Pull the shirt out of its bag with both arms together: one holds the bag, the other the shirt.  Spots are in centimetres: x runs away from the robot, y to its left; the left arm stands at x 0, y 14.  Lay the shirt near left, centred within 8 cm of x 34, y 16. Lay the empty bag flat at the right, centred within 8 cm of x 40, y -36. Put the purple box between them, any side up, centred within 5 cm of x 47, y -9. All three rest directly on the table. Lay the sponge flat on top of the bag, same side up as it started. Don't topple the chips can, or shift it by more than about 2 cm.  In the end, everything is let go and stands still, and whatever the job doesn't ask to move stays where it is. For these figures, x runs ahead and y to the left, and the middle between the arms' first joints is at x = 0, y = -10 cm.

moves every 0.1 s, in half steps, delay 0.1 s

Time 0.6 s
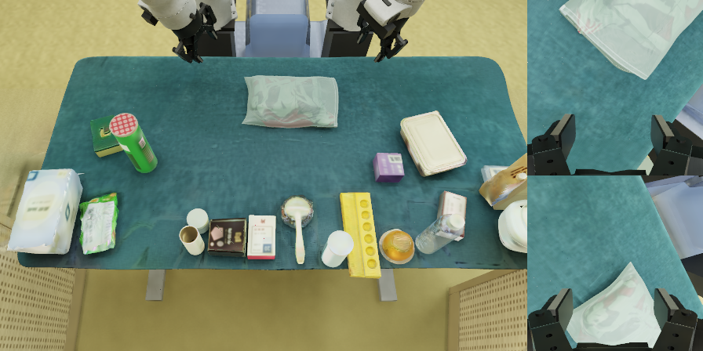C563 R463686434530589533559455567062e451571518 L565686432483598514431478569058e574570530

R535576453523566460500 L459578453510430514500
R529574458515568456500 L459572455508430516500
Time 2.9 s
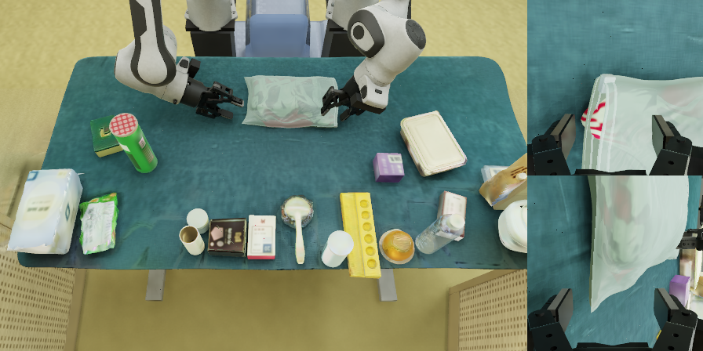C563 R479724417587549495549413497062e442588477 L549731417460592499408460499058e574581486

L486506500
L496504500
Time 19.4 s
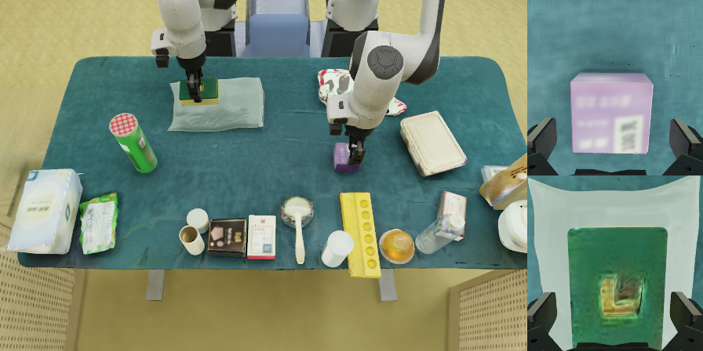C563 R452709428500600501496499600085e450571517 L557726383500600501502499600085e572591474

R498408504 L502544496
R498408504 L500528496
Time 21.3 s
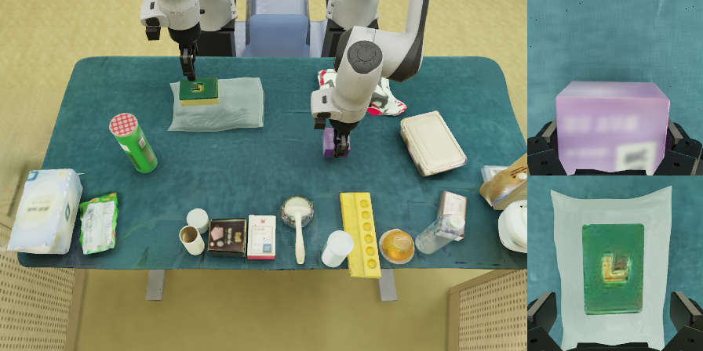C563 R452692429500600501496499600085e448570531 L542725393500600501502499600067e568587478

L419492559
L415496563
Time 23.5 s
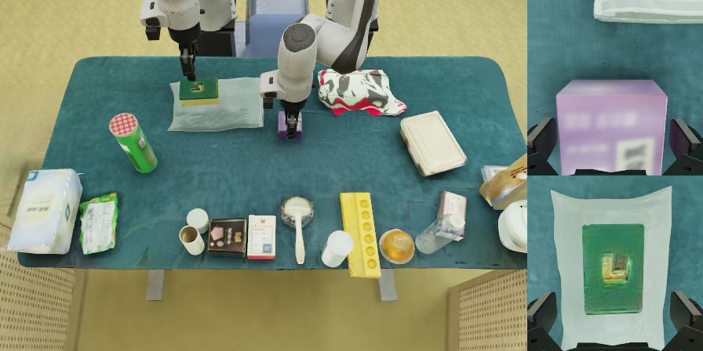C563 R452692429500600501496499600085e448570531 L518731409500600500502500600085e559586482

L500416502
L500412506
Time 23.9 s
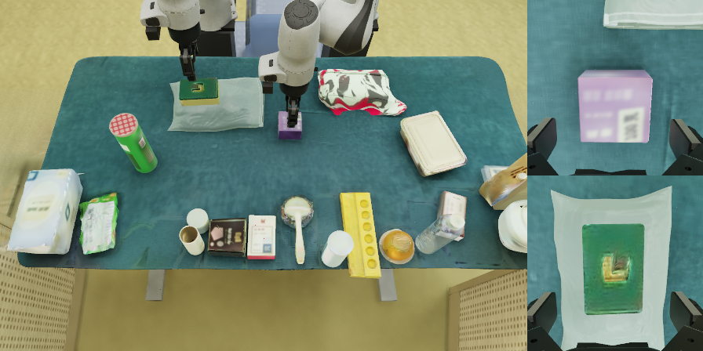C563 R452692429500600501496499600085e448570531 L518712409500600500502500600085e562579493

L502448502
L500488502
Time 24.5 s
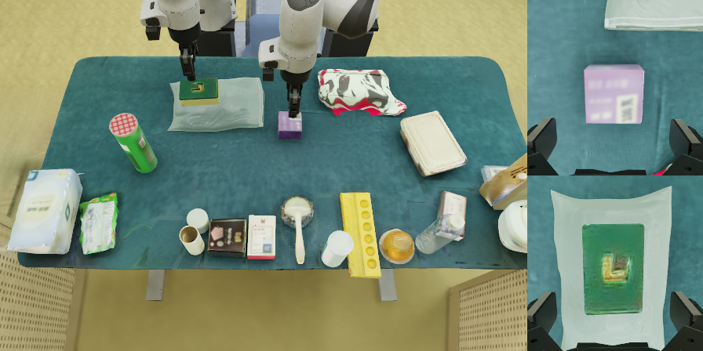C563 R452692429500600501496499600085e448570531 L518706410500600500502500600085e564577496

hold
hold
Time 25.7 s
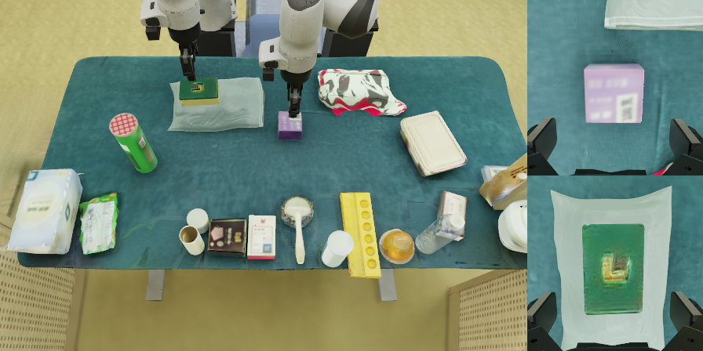C563 R452692429500600501496499600085e448570531 L518706410500600500502500600085e564577496

hold
hold
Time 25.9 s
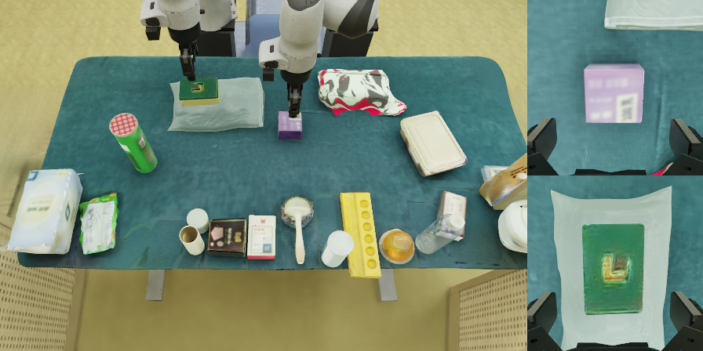C563 R452692429500600501496499600085e448570531 L518706410500600500502500600085e564577496

done
